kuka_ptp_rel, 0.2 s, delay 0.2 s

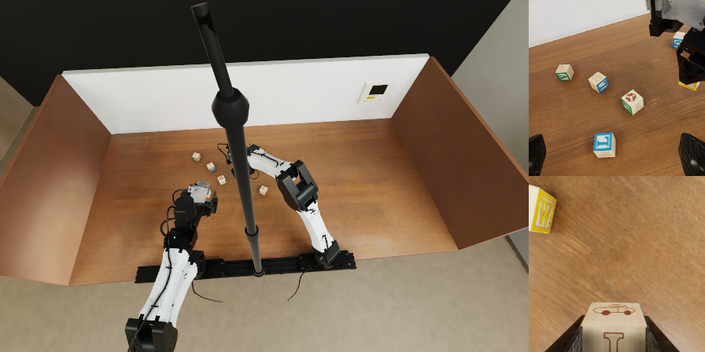R joints 38 127 104 -47 0 0, 396 69 70, 23 20 -95, 63 -78 -1, 30. L joints -9 30 18 -13 -1 11, 261 210 183, 90 -13 -41, -22 -96 -18, 87. Camera -171 0 995, 52 -3 -86, -7 -100 0

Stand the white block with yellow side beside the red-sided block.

R: PTP_REL {A1 1.60, A2 -9.26, A3 -14.96, A4 5.71, A5 0.26, A6 -0.34}
R: GRIP(19.1)
L: PTP_REL {A1 -1.93, A2 15.67, A3 9.85, A4 -4.16, A5 -3.48, A6 -9.76}
L: GRIP(74.6)
